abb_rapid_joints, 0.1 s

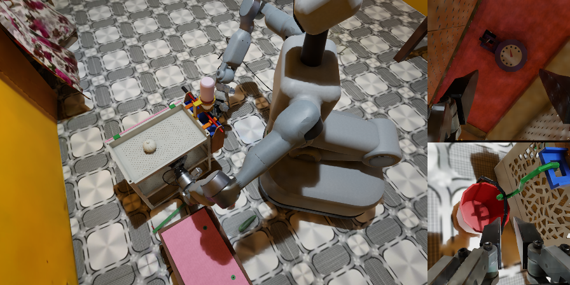R joints 14 39 -103 96 4 16 -3, 351 -84 179, 10 70 -71, 75 41 52, 15. L joints 4 -47 100 -63 -5 -35 -67, 575 176 291, 75 -65 10, -29 -47 -83, 62. Camera 208 707 1366, 9 -49 -87, -98 -18 0
T_ROB_R: MoveAbsJ [13.7,39.1,-103.3,96.0,3.7,15.8,-3.0], vmax, fine, tool0;
T_ROB_R: g_MoveTo 14.9;
T_ROB_L: MoveAbsJ [3.9,-47.3,100.2,-63.1,-4.6,-35.4,-66.7], vmax, fine, tool0;
T_ROB_L: g_MoveTo 62.1;

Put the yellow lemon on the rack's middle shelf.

T_ROB_R: g_MoveTo 15.6;
T_ROB_L: MoveAbsJ [4.2,-46.0,100.7,-64.2,-3.3,-35.4,-67.6], vmax, fine, tool0;
T_ROB_L: g_MoveTo 63.6;
